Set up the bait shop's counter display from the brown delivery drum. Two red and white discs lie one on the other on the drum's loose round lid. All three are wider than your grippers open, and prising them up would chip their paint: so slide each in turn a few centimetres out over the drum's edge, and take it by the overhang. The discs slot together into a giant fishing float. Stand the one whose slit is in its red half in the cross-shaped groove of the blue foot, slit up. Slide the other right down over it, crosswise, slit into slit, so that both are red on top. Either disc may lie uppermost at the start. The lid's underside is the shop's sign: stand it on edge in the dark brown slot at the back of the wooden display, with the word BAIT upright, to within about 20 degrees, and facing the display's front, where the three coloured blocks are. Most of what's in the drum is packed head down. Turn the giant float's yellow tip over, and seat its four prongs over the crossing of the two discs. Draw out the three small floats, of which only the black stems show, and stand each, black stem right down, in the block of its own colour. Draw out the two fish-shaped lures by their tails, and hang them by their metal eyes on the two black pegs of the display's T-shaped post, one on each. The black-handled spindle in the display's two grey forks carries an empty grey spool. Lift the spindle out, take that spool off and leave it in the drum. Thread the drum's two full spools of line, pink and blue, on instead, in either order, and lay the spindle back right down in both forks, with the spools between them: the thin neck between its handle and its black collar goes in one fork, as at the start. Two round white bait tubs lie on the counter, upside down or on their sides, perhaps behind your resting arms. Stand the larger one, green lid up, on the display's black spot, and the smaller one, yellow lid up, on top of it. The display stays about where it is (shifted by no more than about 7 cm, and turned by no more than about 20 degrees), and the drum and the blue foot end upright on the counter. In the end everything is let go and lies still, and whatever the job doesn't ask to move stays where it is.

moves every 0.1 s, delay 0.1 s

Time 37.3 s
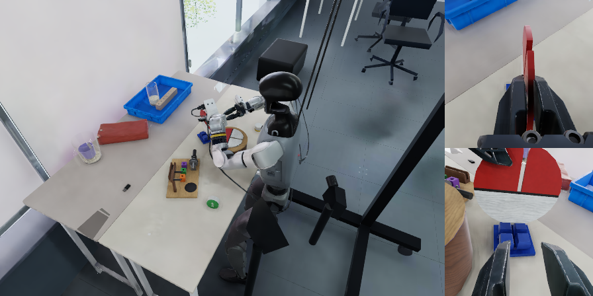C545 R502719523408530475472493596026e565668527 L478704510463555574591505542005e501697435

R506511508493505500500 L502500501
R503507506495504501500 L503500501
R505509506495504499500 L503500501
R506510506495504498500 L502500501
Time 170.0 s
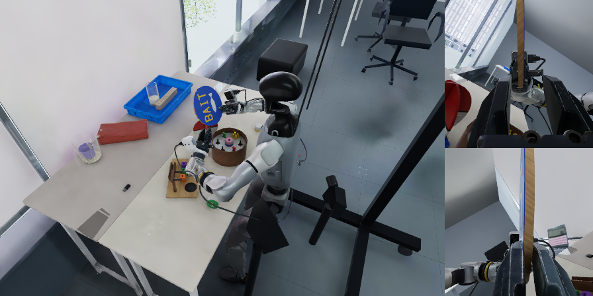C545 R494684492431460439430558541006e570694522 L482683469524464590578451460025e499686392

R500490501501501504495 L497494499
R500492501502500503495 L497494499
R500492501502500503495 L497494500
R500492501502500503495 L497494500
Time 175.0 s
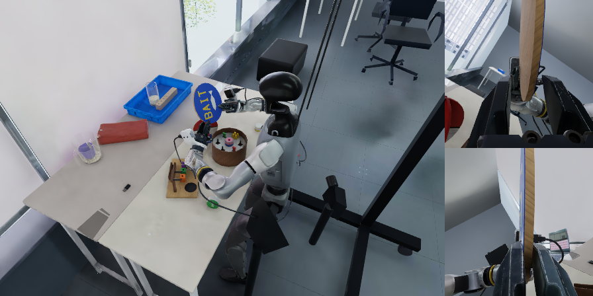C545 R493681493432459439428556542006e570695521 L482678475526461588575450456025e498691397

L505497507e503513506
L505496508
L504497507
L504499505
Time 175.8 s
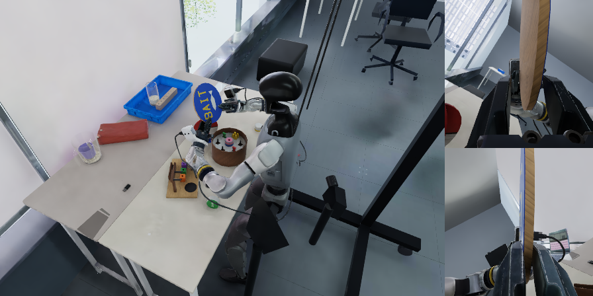C545 R493681493432459439428556542006e570695521 L483677478526461588575450456025e498694399

L504499502
L504499502
L504500501
L504500501
L504500501
L504500501
L504500501
L504500501
L503500501
L502500501
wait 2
L501500501501500500474
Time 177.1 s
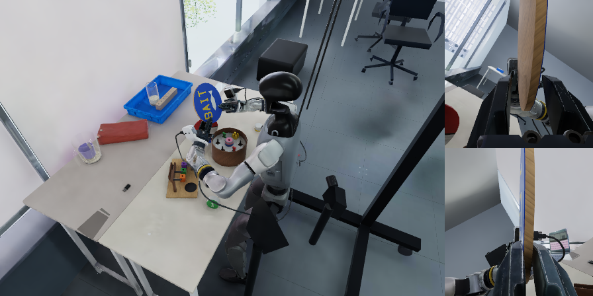C545 R493681493432459439428556542006e570695521 L484677478527461588575451455019e498694399

L501500501501500500474
L500500500500500501488
L502500499501501500494
L502500499501501500494
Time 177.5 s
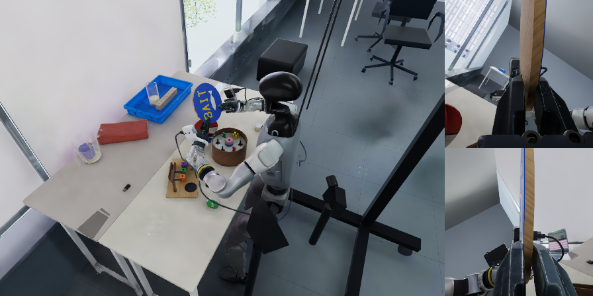C545 R493682493432459440429556543006e570695521 L483677479526462589576451457006e498694399

L502499499501501500494
L502499499
L502499499
L502500499
L502499499
L502500499
L502499499
L502499499
L502500499
R501500500500499500521 L502500499
R501500500500499500521 L502499499
R497502502500502499515
R497502503
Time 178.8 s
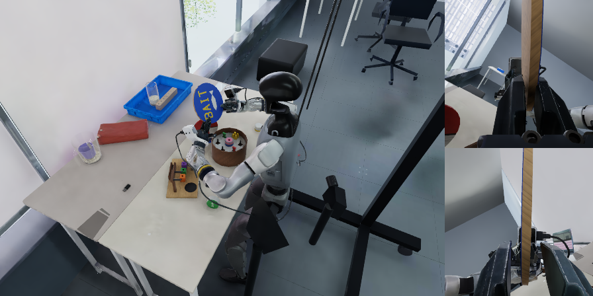C545 R494681492434457438426554540026e569695521 L484677479527462588575452455006e498694399

R497503503500502498500
R497503503501502498500
R497503503501502498500
R496503503501503498500
R496503503500503498500
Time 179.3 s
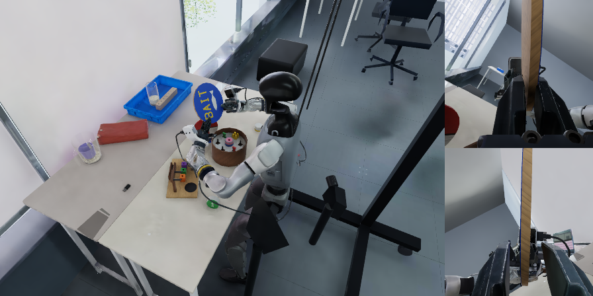C545 R494681492434457438426554540026e570695521 L484677479527462588575452456006e498694399

R501506507500503498500
R506509511500502498500
R512514518501502498500
R515516522501503498500
R514516519506504496500e517500496 L490506492493499503495e501500497
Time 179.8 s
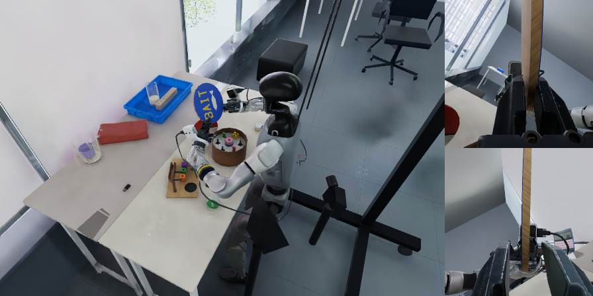C545 R499684496435457438426555540026e573694521 L484677479527461588575451455006e498693398

R512513514512505495500e516497497 L480512485486497507494e500493492
R506511507518505494500 L472517480481496511494
R503509502520505493500 L470517478479495512494
R501509500520505492500 L471514478480496512495
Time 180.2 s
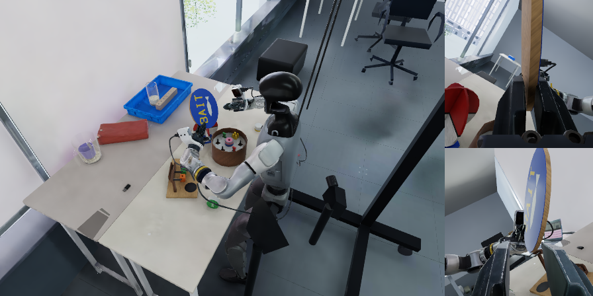C545 R503687499430473433431550552026e578690521 L475682472527483595582453468006e498689396

R501510501520505491500 L471515477480496512495
R500511502520504491500 L472515477480496512495
R501512503520504491500 L471515475480496513495
R501514505520504491500 L472513474480496513494
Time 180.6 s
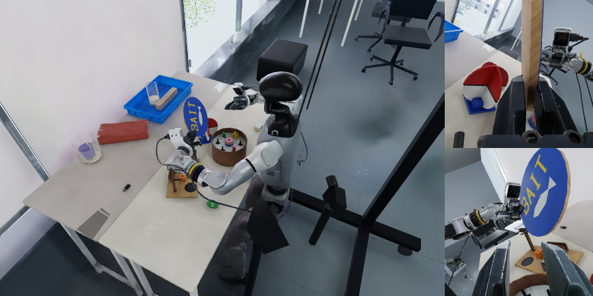C545 R504690499428493431435544562026e581684523 L468685465525505597589460479006e496682395

R502515506520503491500e505483501 L472513473480496513494
R502516508519503491500e504484500 L472512473480495513494
R503517509519502490500 L473511473480495513495
R504519511520502490500 L474510473480496513494
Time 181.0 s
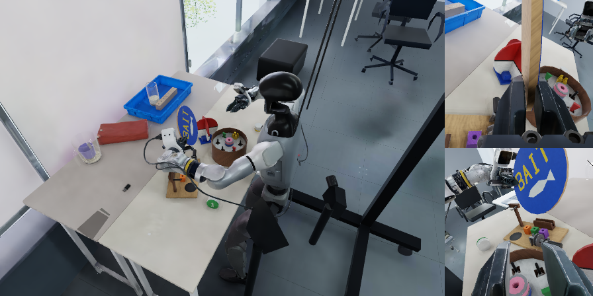C545 R507695501430518431439535571026e582676523 L459688457519532593596473490006e494675397

R505519512520501490500 L475510473480496514494
R506520513520501491500 L475511473479496513495
R507521514520500491500 L477511474479496513494
R508523516520500492500 L477511475479497513494
